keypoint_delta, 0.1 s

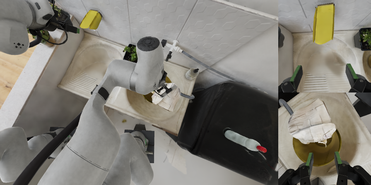R 87 631 140, 20 96 -17, -79 5 -62, 50. L -368 511 431, 19 87 46, 93 0 -37, 91. Camera 929, -2 99 17, 100 2 0

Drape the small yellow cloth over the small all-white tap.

done
